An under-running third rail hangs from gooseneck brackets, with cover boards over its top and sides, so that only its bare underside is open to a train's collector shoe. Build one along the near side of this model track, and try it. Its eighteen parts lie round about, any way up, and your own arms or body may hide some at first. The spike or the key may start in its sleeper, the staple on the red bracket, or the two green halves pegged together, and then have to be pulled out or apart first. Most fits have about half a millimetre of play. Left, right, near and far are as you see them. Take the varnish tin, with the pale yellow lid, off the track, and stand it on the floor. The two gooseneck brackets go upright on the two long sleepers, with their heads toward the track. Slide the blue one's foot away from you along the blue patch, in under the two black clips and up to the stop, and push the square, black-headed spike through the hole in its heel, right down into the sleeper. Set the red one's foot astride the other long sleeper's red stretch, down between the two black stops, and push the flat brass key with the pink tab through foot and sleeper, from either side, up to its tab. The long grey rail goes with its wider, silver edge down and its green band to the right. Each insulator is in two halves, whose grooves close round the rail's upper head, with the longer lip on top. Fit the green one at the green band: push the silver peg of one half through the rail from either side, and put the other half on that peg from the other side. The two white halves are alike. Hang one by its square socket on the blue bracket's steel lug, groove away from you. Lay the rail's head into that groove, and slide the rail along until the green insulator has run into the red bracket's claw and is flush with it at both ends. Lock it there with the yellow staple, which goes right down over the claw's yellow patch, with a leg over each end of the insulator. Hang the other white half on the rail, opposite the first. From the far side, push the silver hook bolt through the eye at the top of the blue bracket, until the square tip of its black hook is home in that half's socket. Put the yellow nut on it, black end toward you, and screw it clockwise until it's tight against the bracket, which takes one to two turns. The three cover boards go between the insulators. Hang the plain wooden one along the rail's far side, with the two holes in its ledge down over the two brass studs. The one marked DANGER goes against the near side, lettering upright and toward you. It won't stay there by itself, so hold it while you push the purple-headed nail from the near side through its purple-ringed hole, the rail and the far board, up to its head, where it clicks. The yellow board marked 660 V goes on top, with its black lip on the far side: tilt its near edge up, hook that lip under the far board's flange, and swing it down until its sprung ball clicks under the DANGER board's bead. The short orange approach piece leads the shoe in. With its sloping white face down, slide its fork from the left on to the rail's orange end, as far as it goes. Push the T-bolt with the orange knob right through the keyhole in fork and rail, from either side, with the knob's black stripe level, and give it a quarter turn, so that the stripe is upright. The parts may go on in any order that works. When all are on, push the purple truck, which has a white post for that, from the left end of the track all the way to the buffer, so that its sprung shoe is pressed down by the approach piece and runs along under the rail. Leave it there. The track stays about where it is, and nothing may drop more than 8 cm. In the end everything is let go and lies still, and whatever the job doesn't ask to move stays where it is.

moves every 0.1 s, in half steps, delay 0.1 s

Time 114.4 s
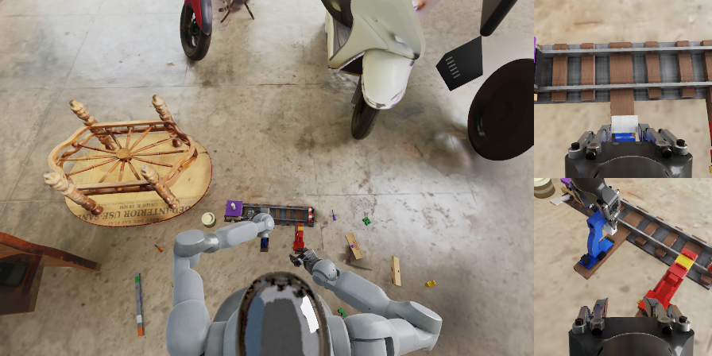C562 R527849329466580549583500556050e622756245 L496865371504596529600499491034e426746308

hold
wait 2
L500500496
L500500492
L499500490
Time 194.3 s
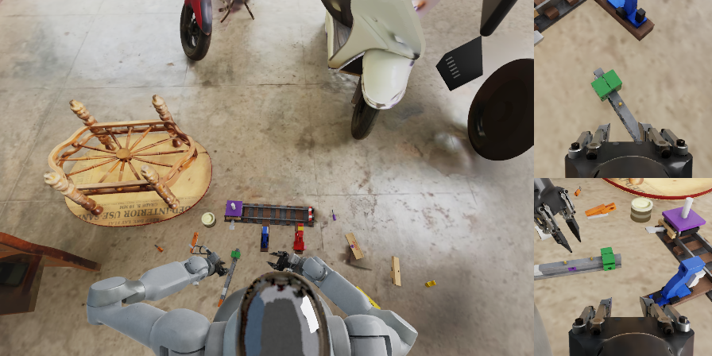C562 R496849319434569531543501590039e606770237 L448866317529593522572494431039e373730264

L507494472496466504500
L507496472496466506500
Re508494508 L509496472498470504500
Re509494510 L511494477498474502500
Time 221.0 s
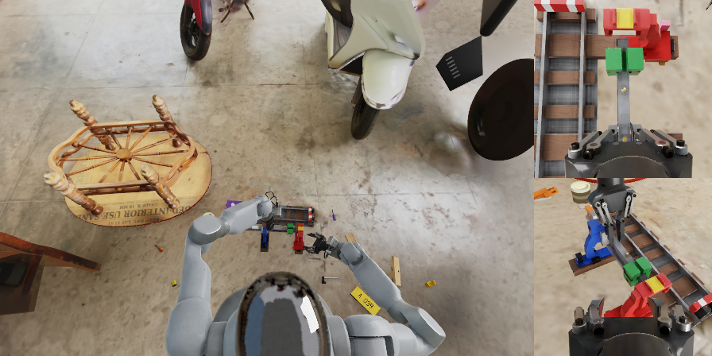C562 R542848344441572536549496587062e620757244 L510865365522597496494497400016e440735317

R488504539491470484500
R486502539491468486500
R488502541491468486500
R488504539491470486500
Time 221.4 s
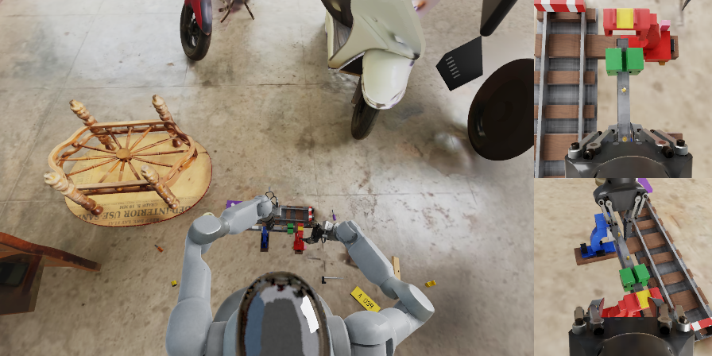C562 R541848351442580518527498596062e616757262 L510865365522597496494497400016e440735317

R488502535493474488500
R491504524494482492500
R495514514496488494500
R496520508498492496500
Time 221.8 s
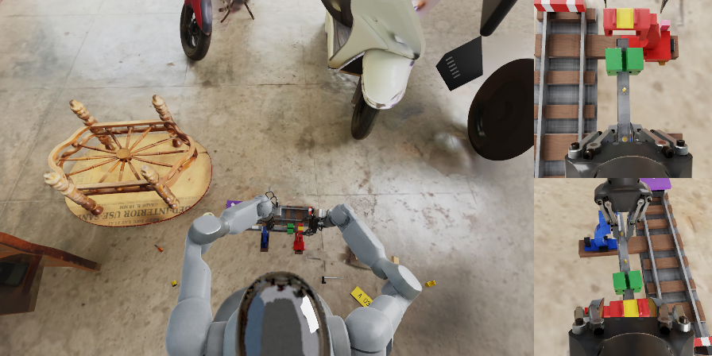C562 R539848357446584507513500599062e611756275 L510865365522597496494497400016e440735317

R496518504498494496500
R498514506498494496500
R496512508498494498500
R498514506498496498500
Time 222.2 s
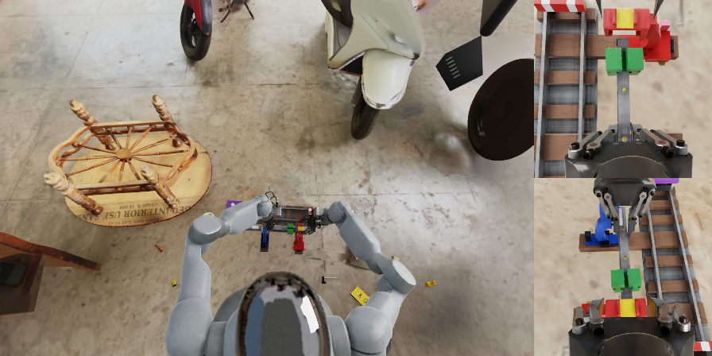C562 R539851358447585503509502600062e607756279 L510865365522597496494497400016e440735317

R498514506498496498500
R498508504
hold
hold
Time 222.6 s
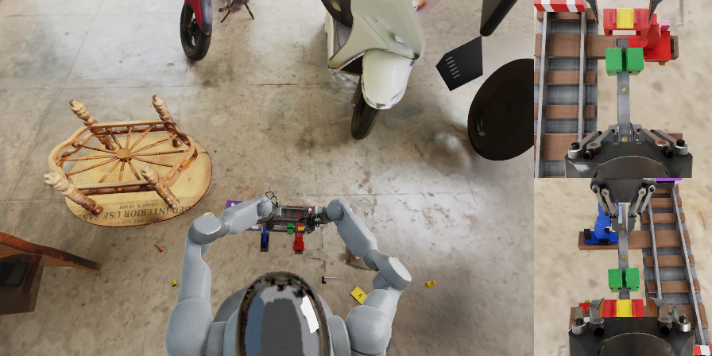C562 R539853359448585502507502600062e605757282 L510865365522597496494497400016e440735317

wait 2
R480516501
R462528502
R456528500
R468526500
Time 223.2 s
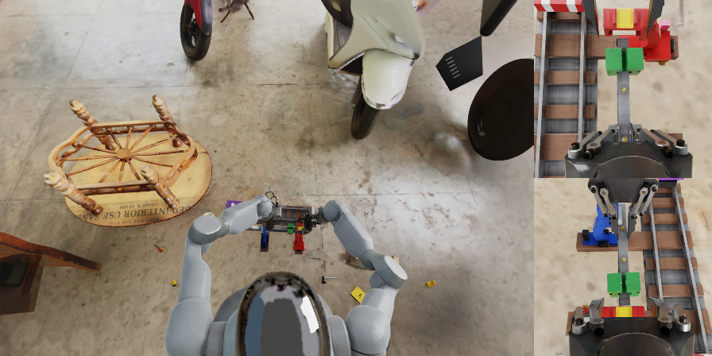C562 R533857360448585501507502600062e601758283 L510865365522597496494497400016e440735317

R480526501500498498500
R484524501
R488514501
R492512500
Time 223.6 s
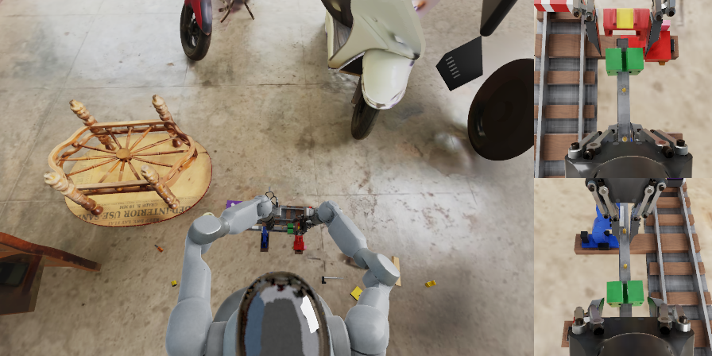C562 R530861360448586501506503600062e597760285 L510865365522597496494497400016e440735317

R494512500
R492514500
R492514500
R492514500
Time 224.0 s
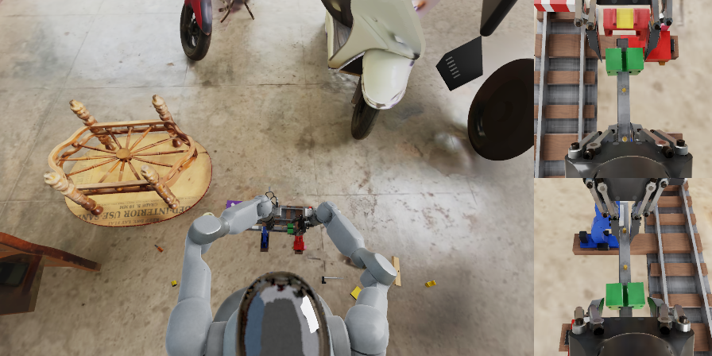C562 R529863360449586501506503600062e595761285 L510865365522597496494497400016e440735317

R492510500
R496506500500500500494
R498502500500500500494
R500500502500502500489
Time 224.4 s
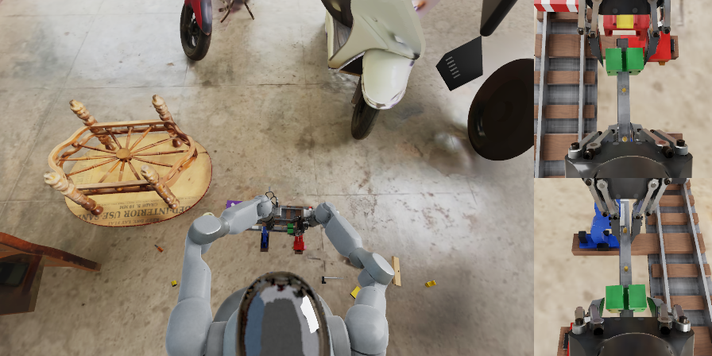C562 R528865360448586501506503600058e594761286 L510865365522597496494497400016e440735317

R500500502500500500489
R500500500500500500489
R500500500500500500489
R500500500500500500489
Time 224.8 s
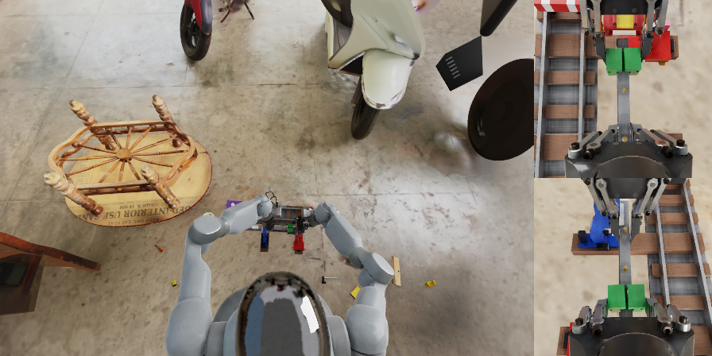C562 R528865360449586501506503600044e594761286 L510865365522597496494497400016e440735317

R500500500500500500489
R500500500500500500494
R500500500500500500494
R500500500500500500494
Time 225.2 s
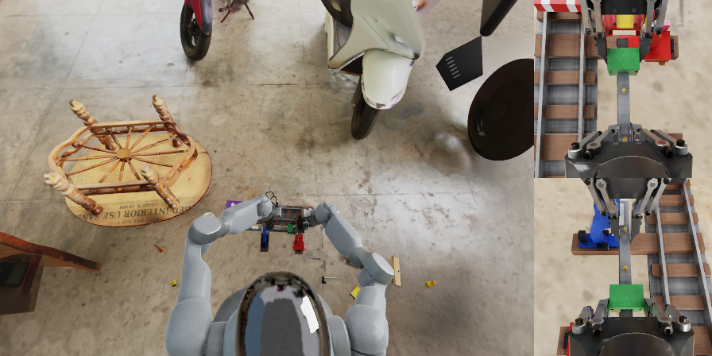C562 R528865360449586501506503600043e594761286 L510865365522597496494497400016e440735317

R500500500500500500504
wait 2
R500500500500500500516
R500500500500500500516
R500500500500500500513
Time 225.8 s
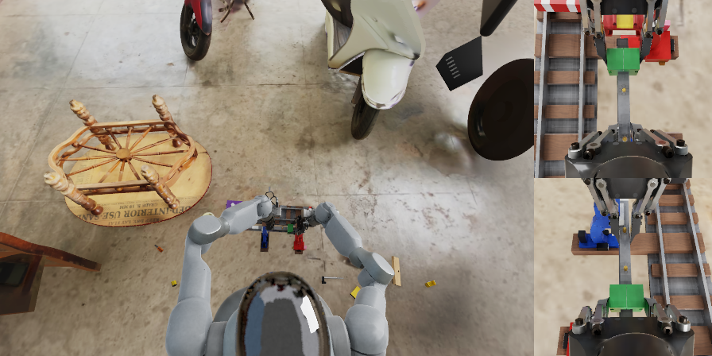C562 R528865360449586501506503600055e594761286 L510865365522597496494497400016e440735317

hold
hold
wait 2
R512478499
R524456499
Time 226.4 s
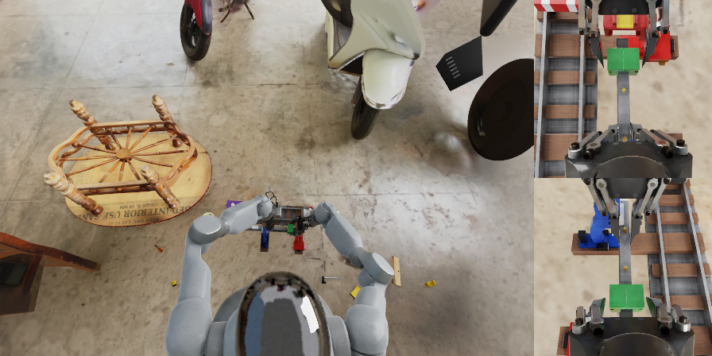C562 R528864359449586500505503600059e596760285 L510865365522597496494497400016e440735317

R534444502
R536444504
R522464503
R508486504
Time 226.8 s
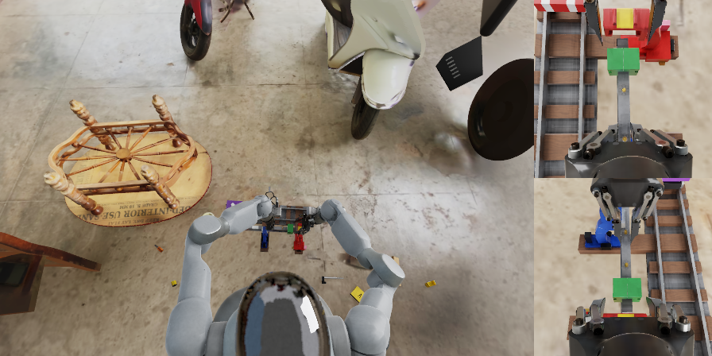C562 R534854360449586501505502600059e601758284 L510865365522597496494497400016e440735317

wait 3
L506500500
L514500497
L518500497
L516500497
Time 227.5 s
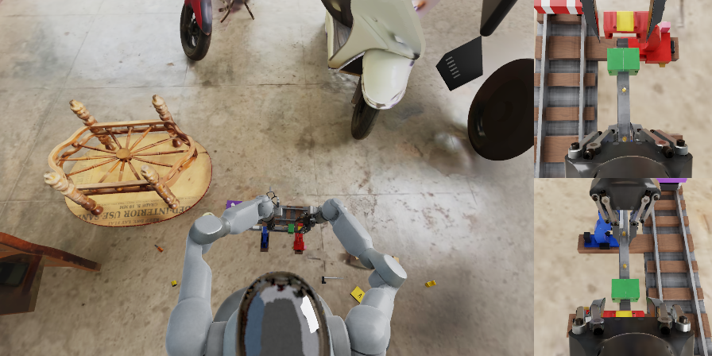C562 R534854360449586501506503600059e602757283 L512865365522598496494497400016e441735318

L512500499
L512500499502500500490
L516500497
L514500495
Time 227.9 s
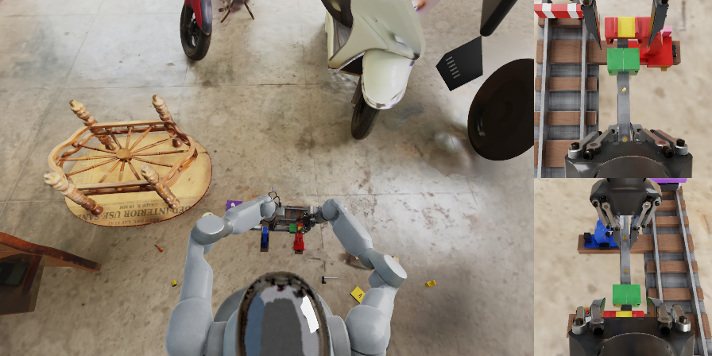C562 R534854360449586501506503600059e602757283 L514865365521598497494498400016e442736318

L510500495
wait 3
L504500498
L504500496
L504502496500502498490
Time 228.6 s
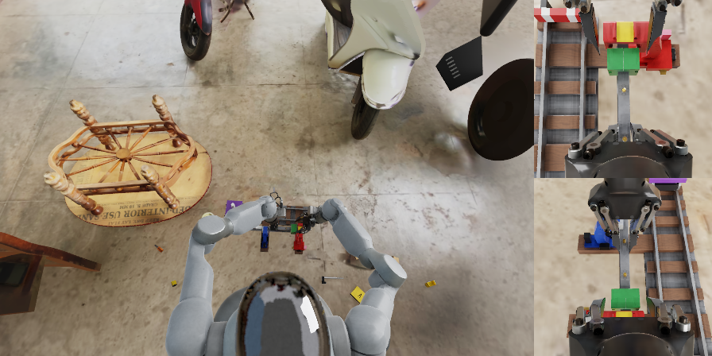C562 R534854360449586501506503600059e602757283 L515865364521598497494498400016e443736318

L506502496
hold
hold
hold
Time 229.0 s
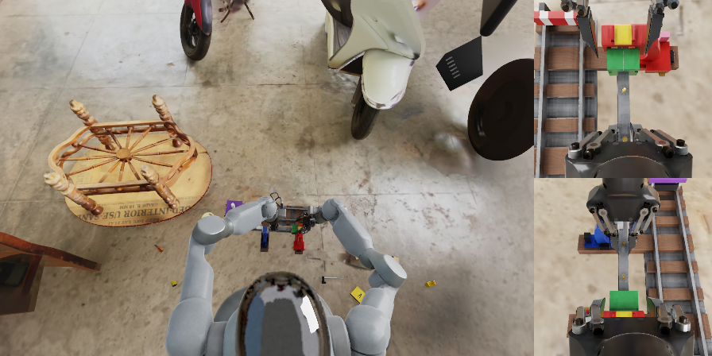C562 R534854360449586501506503600059e602757283 L516865364522597497493498400016e443736317

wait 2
L502502498
L504502498
L506500498
L506500498
L504500500
L506502500
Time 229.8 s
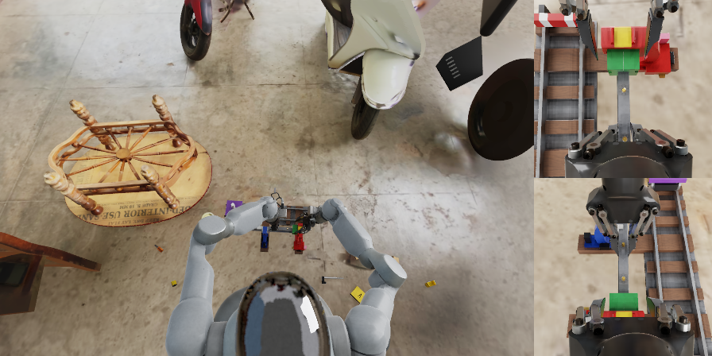C562 R534854360449586501506503600059e602757283 L517865364522597497493498400016e444736317

L508502500
L512500497
L514500497
L514500497
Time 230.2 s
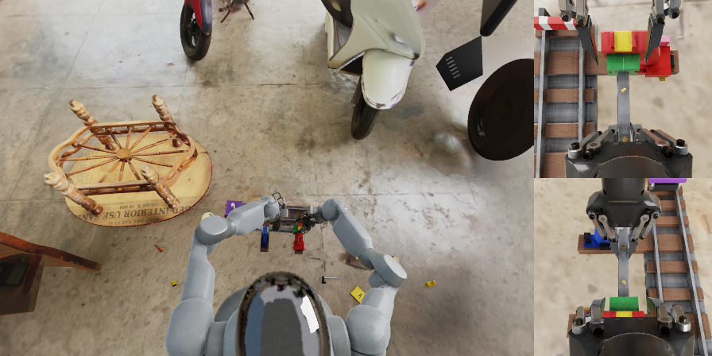C562 R534854360449586501506503600059e602757283 L519865364522597497493498400016e446737317

L514500499
L514502499
L514502497
L514500497
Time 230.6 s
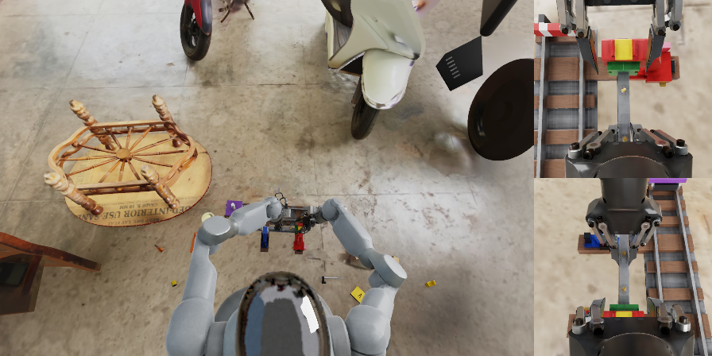C562 R534854360449586501506503600059e602757283 L522865364522597497493499400016e448737317

L514500497
L510500497
hold
hold
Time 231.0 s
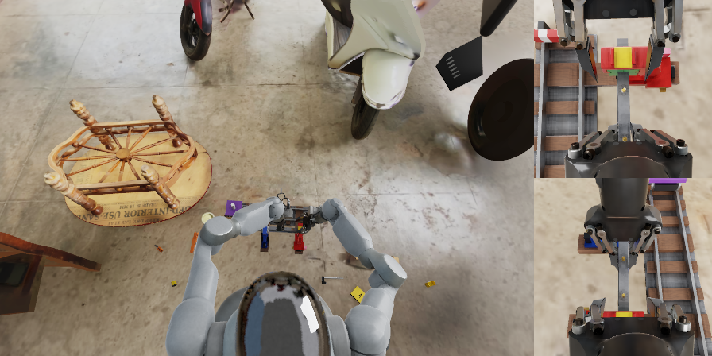C562 R534854360449586501506503600059e602757283 L524865363522597497493499400016e449737317

hold
L498502500500500500514
L498502500500500500510
L498500500500500500508
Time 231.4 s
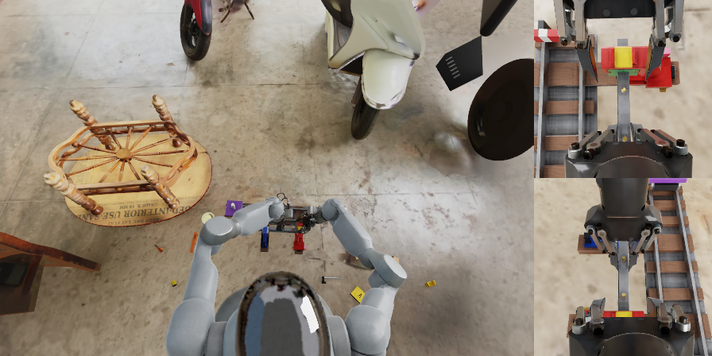C562 R534854360449586501506503600059e602757283 L524865363523597497493499400024e449737317

hold
hold
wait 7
R531466486502500496481 L478464501500496496500
R563432473501498490481 L458426502501494490500
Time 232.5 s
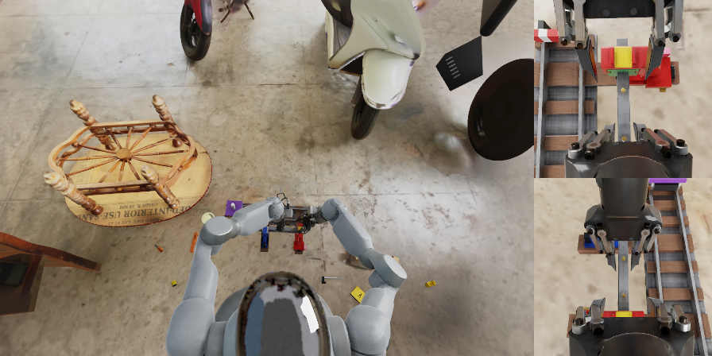C562 R535852358449586500505503600054e605756282 L522863362524597496494498400025e444736317

R579432476503496488487 L446430509503492482500
R571450480503496488500 L456454496501492478500
R565462477503496488500 L453470490499490478500
R545474486502498492500 L470480496499494486500
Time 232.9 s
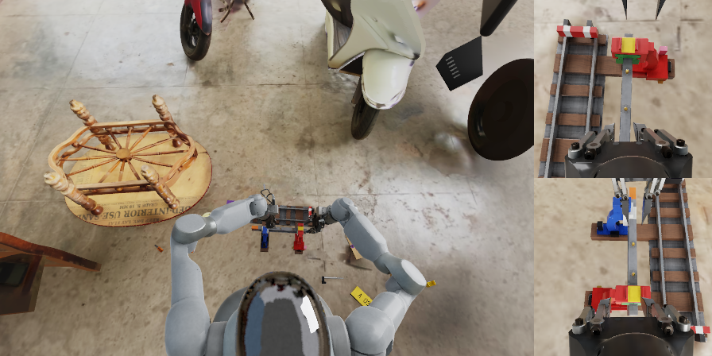C562 R548841353456590500503501600041e616750276 L510851365537593500501500400025e424731316

R549482481502498492500 L468480498499494486500
R559480477501498490500 L466472498501492480500
R573478472501498488500 L438472505501486480500
R551484483502498492500 L464482498499492488500
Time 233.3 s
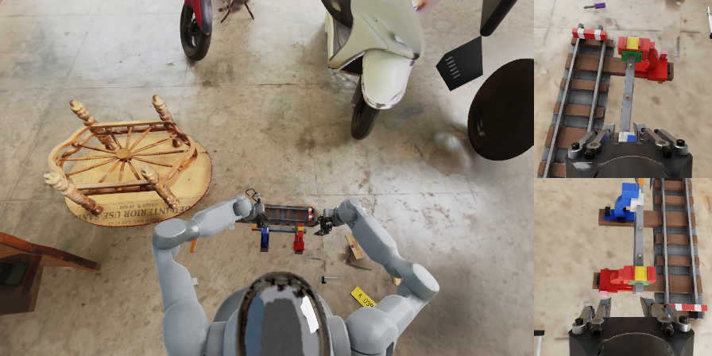C562 R559837348461592500502500600041e622745272 L501846366547588504508500400025e410729310

R551490481501496490500 L470480498501494486500
R561490475501496488500 L464470500501492480500
R575488470501496488500 L434472505501486482500
R553494479502498492500 L462480502499492488500
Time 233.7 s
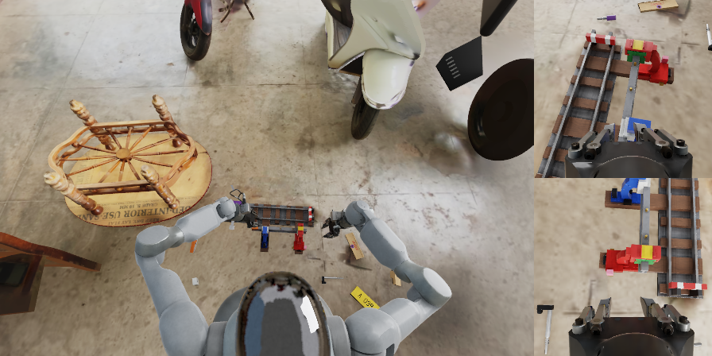C562 R570834344468595500499499600041e628740267 L492840367557582508514499401025e400728304

R553496479501498490500 L492492496500498494500
R561496475501496488500 L506498498
R575496470501496486500
R553500477501498490500
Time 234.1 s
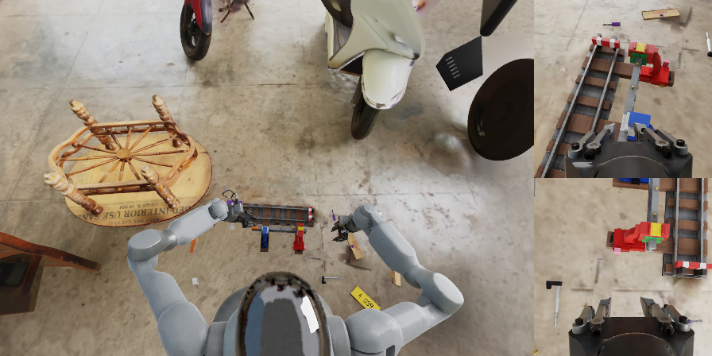C562 R581834339475597501498499600041e632735263 L491839366559580508515498401025e396727301

R551502477502496492500
R561502475501496490500
R577504470501496486500
R553502479501498490500
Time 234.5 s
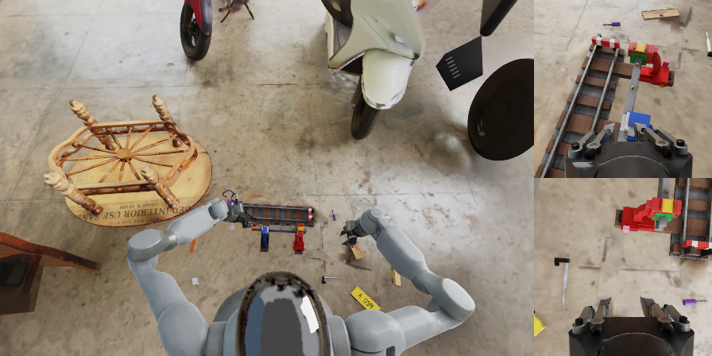C562 R592834335481598501495498600041e636730258 L491839366559580508515498401025e396728301

R551504477501498490500
R561506475501496490500
R574508468501496488500
R555506477501498490500
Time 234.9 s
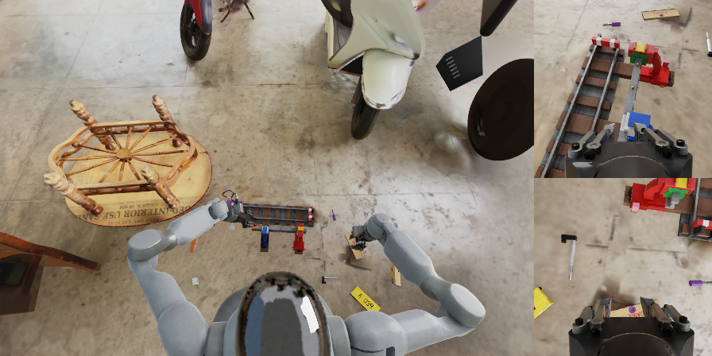C562 R603835330488599502493497600041e638726253 L491839366559580508515498401025e396728301

R551508475499498490500
R559510475501496490500
R574512468501496488500
R553508477499498490500
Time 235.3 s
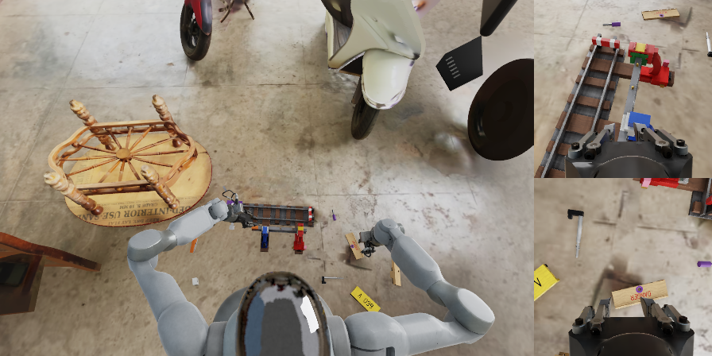C562 R614837325494600503491496600041e640722249 L491839366559580508515499401025e396728301

R551508477499498490500
R561512475501496490500
R574516466499496486500
R555510477499498490500
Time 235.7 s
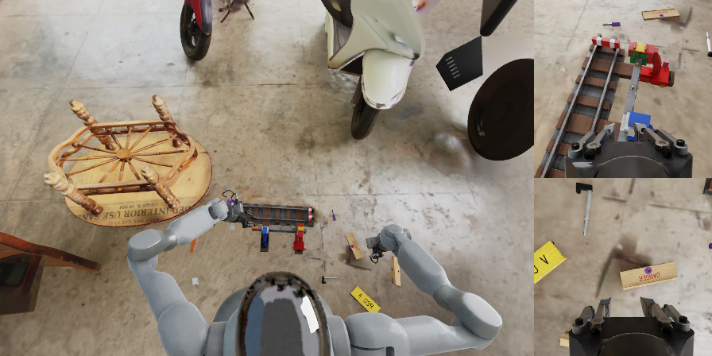C562 R625839321502600503488497599041e642718246 L491839366559580508515499401025e396728301

R551512477500498492500
R563514473501496490500
R576518466501496486500
R555510475499498490500
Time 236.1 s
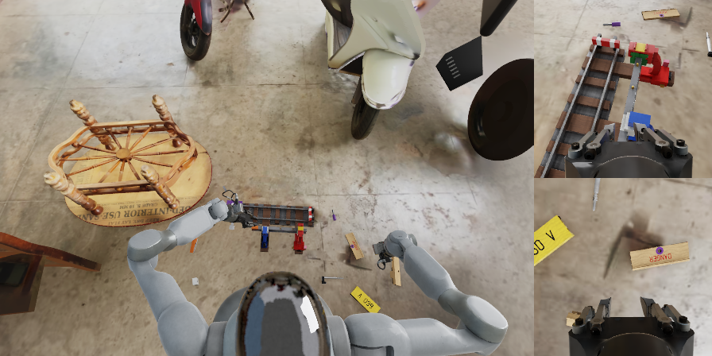C562 R636842316508600505486496599041e642715244 L491839366559580508515499401025e396728301

R551512475500498492500
R561516475501496490500
R574520464499498486500
R551512475499498490500
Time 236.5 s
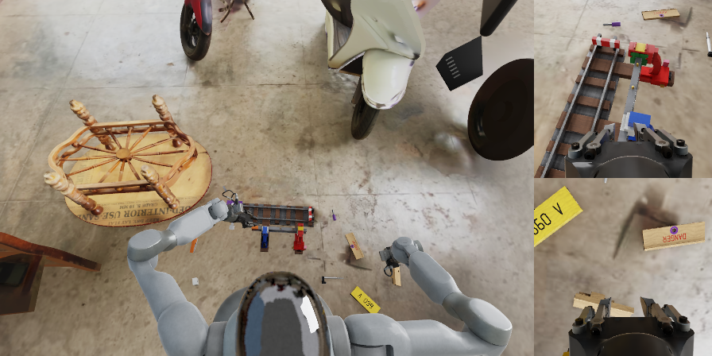C562 R646845312514599506483497599041e643712242 L491839366559580508515499401025e396728301

R551514477500498492500
R563516475501498490500
R576520466499498486500
R553514475499498490500
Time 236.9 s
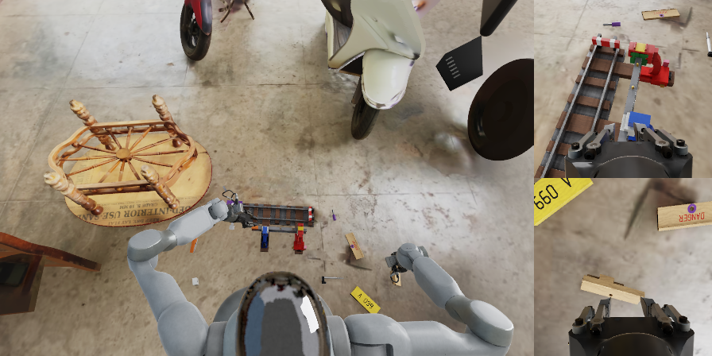C562 R657848307521598507482497598041e643711241 L491839366559580508515499401025e396728301

R551514477500498492500
R561518473501496490500
R572522466501496486500
R551514473499498490500
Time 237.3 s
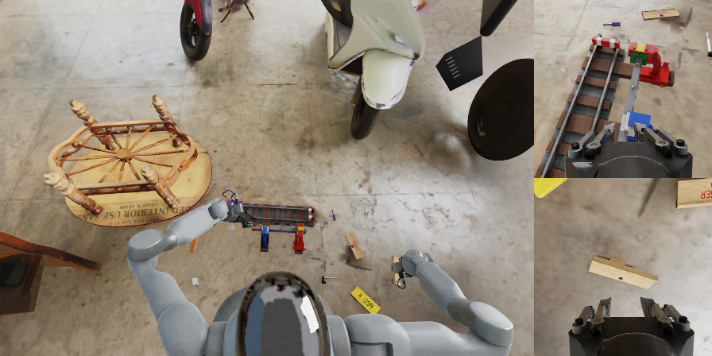C562 R668852303527596508479497598041e643712240 L491839366559580508515499401025e396728301

R551516477500498492500
R559520475499496490500
R570524464499498488500
R547518475500498492500
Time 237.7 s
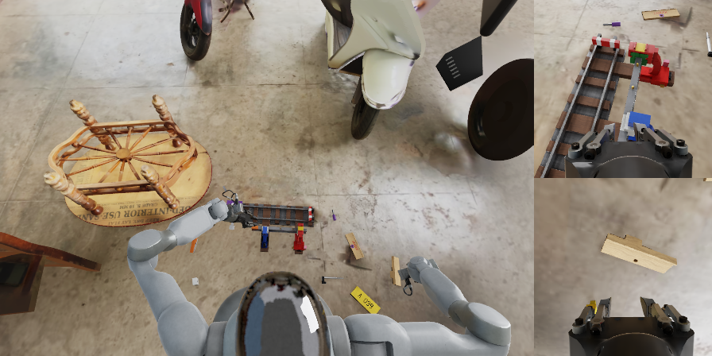C562 R678856298533594510477498597041e643713240 L491839366559580508515499401025e396728301

R549518475500498492500
R557522477501498490500
R564524467499498488500e495528490
R547518475500498492500e495522490
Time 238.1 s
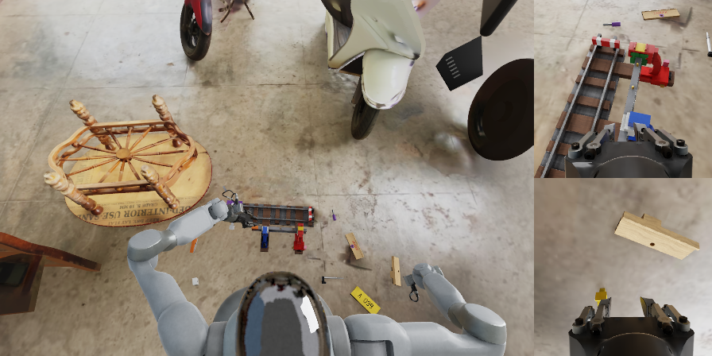C562 R689860293539591510475500597041e642716240 L491839366559580508515499401025e396728301

R537512486502498494500
R538510492502498494500
R535512484500498494500
R527512485500498494500
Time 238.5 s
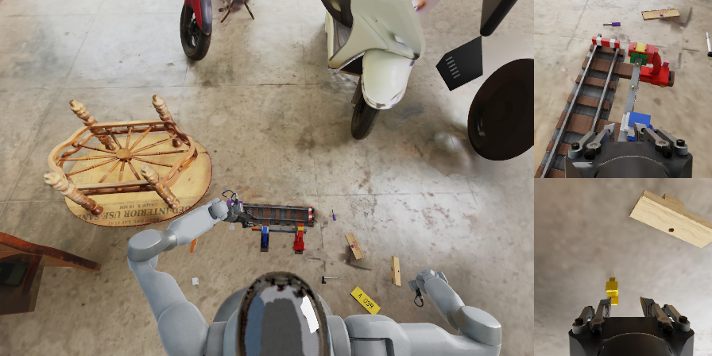C562 R696862291542590512474499597041e642720239 L491839366559580508515499401025e396728301

R523510487
R519508489
R518504491500500496500
R516504491
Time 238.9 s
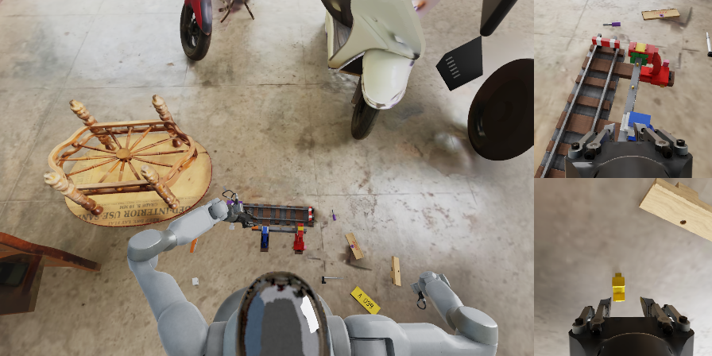C562 R699864289544589512474500597041e641722239 L491839366559580508515499401025e396728301

R514506491
R516506491500498498500
R514504493
R506502496
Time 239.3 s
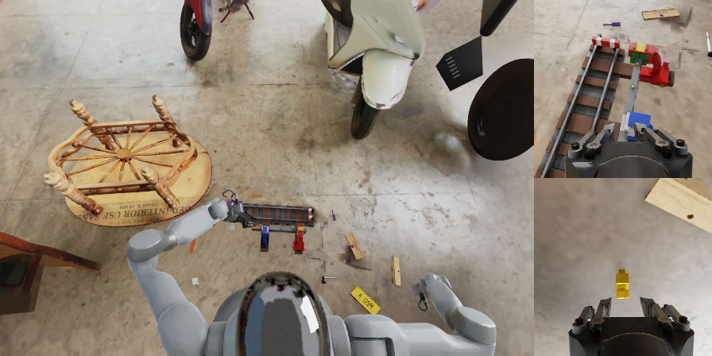C562 R702865288545588512474500596041e641723239 L491839366559580508515499401025e396728301

hold
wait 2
R508524500
R510544499
R506552500
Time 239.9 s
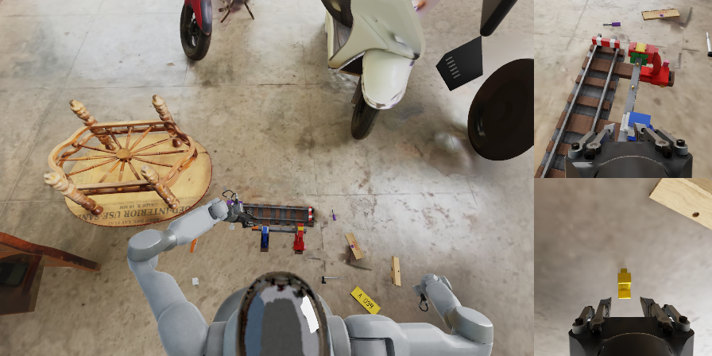C562 R703869288546588512473500596041e639727240 L491839366559580508515499401025e396728301

R504542500
R510530501
R512522501
R510518501
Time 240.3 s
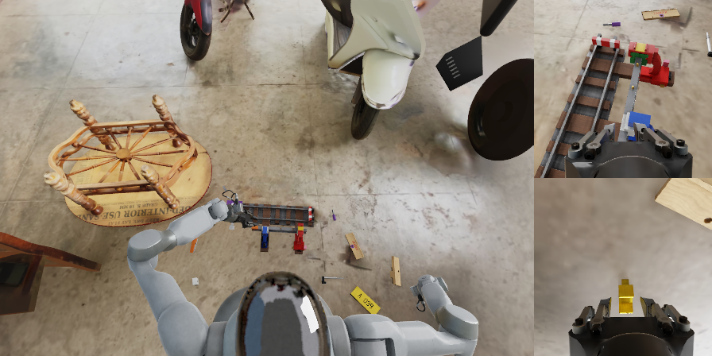C562 R704875288545588512473500596041e636735242 L491839366559580508515499401025e396728301

R508516502
R506514502
R508514502
R508512502
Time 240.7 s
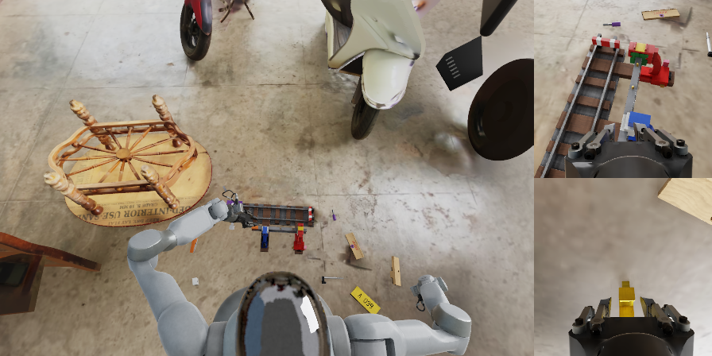C562 R706878288545588512473500596041e634738243 L491839366559580508515499401025e396728301

R504508502
R504506502
R502504502500498498460
R502502500500498498460
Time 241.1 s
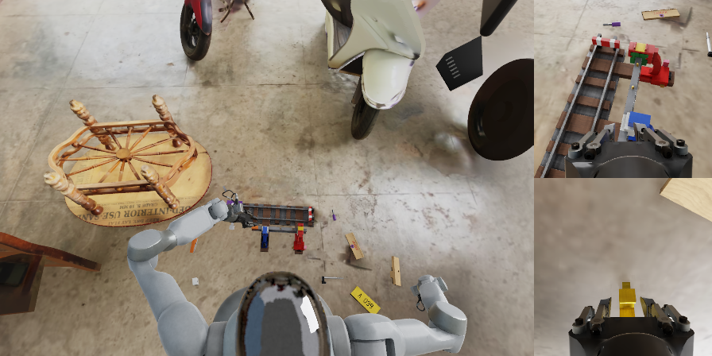C562 R707880288546588512473501596029e633740244 L491839366559580508515499401025e396728301

R500500500500500500471
R500500502500500500479
R500500502500500500479
R500500500500500500479
R500500500
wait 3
R490456503500500502490 L515458485500488498515
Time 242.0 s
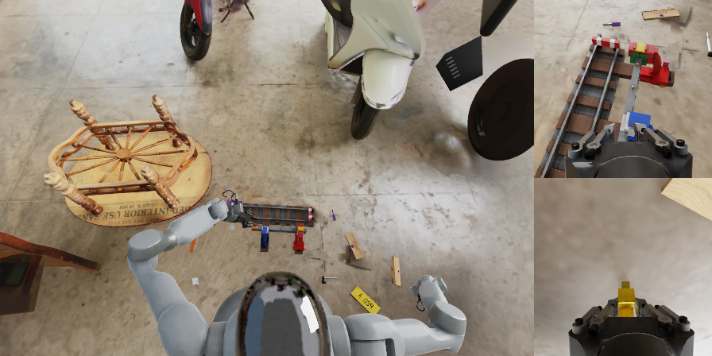C562 R707880289546588512473501596022e635737243 L491839366559580508515499401025e394727300

R480412507502498504490 L528416468502474496515
R467416520508494506490 L538416462497480488510
R449448525510492507490 L538442462489488485500
R425476524509492510490 L519464475487486487500
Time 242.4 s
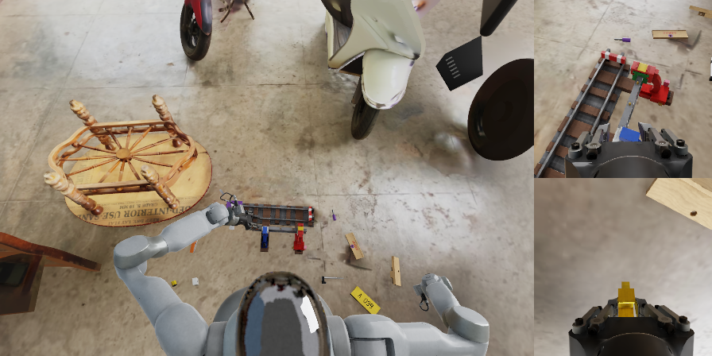C562 R700867291542589517470496595022e640725239 L495826362562577515531494405039e388724295

R451482517506494506490 L511478485491492490500
R457482518508494508490 L509484485491494490500
R445480519509494510490 L509484485487490487500
R433476524511492509490 L507482486483488485500
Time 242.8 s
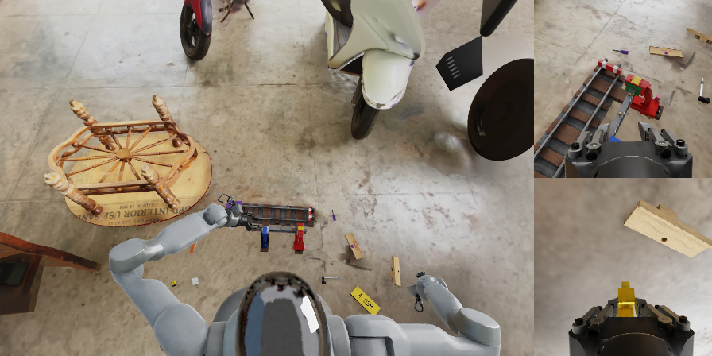C562 R689864294536590523467489594022e642718238 L496821359567573514537484409039e386725292

R455482518508494508490 L507488490489494491500
R455484514506494508490 L504490494491494490500
R443480519509494510490 L505490490485492485500
R429480524511492511490 L503490488483490485500
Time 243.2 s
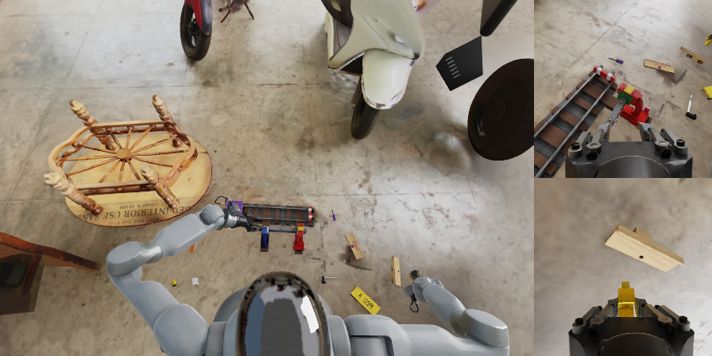C562 R677861298529591530463481591022e643713237 L498818357573567511540471413039e385726290

R455486514506494506490 L502494494489494491500
R457484514506496506490 L504494494489494491500
R443480519511494509490 L506492494485492487500
R431478522511492511490 L503494490483492485500
